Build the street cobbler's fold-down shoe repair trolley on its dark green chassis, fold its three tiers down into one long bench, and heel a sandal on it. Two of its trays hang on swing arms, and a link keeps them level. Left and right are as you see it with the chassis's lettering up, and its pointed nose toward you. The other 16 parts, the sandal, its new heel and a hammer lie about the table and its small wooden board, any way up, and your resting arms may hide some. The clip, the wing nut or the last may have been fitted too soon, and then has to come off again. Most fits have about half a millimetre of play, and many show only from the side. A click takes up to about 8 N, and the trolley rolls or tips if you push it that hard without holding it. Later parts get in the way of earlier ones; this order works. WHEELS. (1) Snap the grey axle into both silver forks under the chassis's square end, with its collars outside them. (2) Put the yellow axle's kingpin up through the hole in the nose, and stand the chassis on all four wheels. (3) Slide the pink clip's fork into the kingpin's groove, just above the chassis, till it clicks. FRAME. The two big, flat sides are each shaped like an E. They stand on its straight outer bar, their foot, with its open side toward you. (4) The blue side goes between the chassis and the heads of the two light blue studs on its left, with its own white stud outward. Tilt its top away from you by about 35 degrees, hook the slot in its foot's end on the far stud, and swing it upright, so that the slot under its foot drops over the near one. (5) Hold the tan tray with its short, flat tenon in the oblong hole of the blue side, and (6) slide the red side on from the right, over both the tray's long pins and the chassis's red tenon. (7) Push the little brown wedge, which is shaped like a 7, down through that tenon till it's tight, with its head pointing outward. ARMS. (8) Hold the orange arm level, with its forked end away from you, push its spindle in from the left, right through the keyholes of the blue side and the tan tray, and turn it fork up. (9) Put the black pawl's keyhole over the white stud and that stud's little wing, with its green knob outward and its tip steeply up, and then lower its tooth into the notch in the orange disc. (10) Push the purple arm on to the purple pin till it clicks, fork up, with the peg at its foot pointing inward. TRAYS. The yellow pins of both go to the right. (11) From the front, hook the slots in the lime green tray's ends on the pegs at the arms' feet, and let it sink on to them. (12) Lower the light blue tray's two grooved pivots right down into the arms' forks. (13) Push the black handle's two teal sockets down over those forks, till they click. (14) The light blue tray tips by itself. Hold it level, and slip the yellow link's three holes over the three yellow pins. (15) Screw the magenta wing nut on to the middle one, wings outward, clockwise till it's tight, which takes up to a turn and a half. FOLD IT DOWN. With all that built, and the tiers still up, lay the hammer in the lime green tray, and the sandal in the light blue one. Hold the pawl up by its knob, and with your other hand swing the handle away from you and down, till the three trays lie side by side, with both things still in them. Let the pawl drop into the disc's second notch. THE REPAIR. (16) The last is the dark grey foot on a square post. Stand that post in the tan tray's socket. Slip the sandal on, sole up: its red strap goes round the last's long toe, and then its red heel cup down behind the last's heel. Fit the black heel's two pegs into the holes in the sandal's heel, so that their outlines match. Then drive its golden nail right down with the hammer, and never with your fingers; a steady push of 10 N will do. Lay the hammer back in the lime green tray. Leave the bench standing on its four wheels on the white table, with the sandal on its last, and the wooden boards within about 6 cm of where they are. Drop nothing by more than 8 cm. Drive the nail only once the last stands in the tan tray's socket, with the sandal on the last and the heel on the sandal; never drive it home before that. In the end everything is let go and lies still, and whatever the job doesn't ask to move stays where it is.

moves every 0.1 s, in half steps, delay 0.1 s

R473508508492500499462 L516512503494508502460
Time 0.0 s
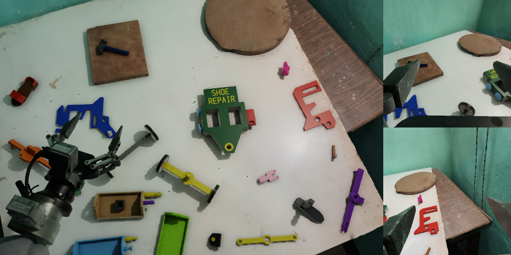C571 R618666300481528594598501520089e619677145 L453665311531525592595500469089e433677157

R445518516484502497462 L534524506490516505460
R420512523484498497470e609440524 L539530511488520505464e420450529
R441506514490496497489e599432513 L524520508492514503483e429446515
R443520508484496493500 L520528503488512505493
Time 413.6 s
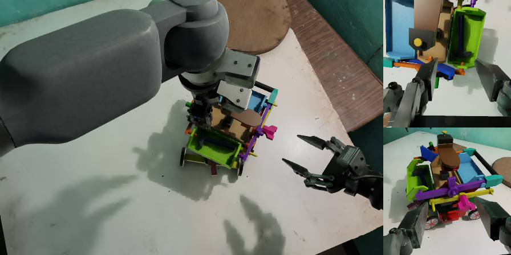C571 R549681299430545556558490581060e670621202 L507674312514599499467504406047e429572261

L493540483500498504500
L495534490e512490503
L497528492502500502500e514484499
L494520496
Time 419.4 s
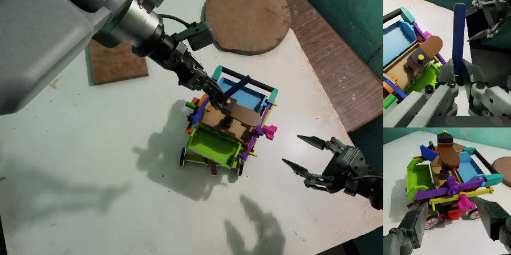C571 R549681299431546556558490581060e670621202 L515656316572564474521444420012e426574260

L501502514479476483490
L503504512477476482490
L503506512477476482490e492514503
L505506510477476480490e496510502
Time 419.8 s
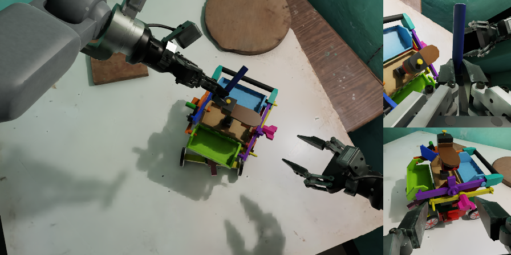C571 R549681299431546556558490581060e670621202 L516655319584550479525429434012e423579260

L503512508477476482490
L503512508477476482490
L503510508477478482490
L506510506477478480490e496512504
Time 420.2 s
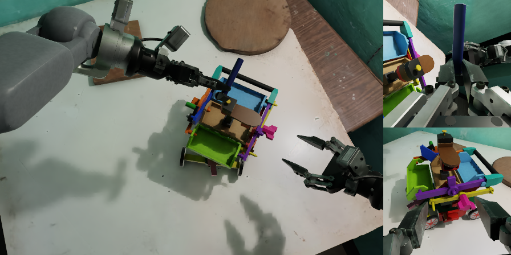C571 R549681299431546556558490581060e670621202 L517656322593535488525417451012e420582260

L506512506477476480490e500508504
L504520504475478482490
L506516506475478482490
L503520508477476482490
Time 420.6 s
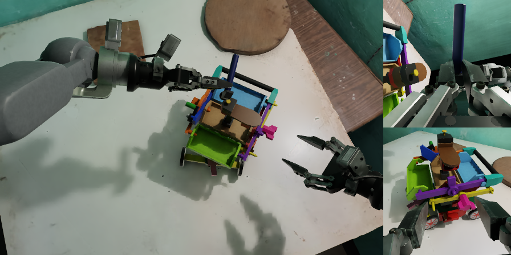C571 R549681299431546556558490581060e670621202 L518657324598522498520408466012e419585260

L506518506477478480490
L506518504479480483490e490526501
L506518504481482485490
L504512502485486487490
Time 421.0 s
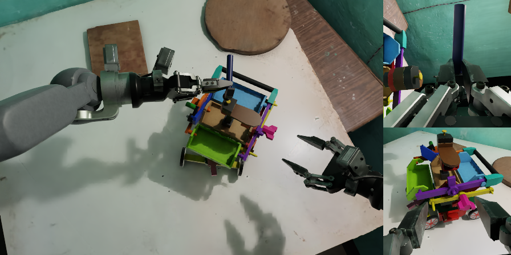C571 R549681299431546556558490581060e670621202 L518660327599508513510402486012e416591260

L504514502485486489490
L506512506485484487490
L506512502485486487490e475538486
L504508498490492493490e477530486
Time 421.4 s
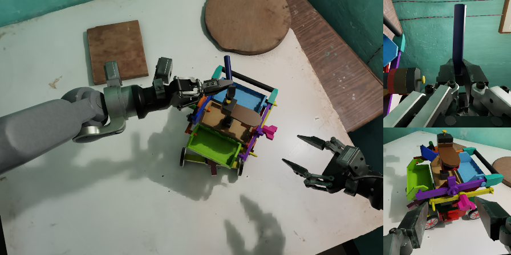C571 R549681299431546556558490581060e670621202 L519663329597502524503400497012e414594259

hold
L504494500
hold
hold
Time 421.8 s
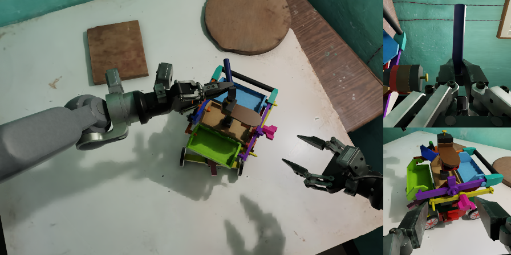C571 R549681299431546556558490581060e670621202 L519663328597501526501400500012e411598258

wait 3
L500504502502502500490
L498508502
L498512500500502498490
L498512500500504498490e492528499
L498514500e490530497
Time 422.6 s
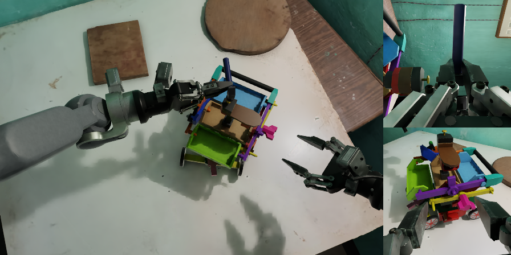C571 R549681299431546556558490581060e670621202 L519664328597499525500400499012e412599259

L494510506502502498490
L498512500
L500512500
L500510498
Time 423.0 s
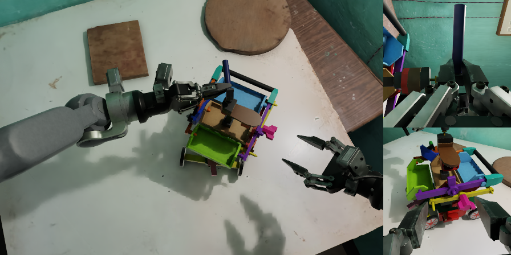C571 R549681299431546556558490581060e670621202 L518666329597498523499400498012e411603259

L500510498e492518495
L500514498e490520493
L498516498
L498520498
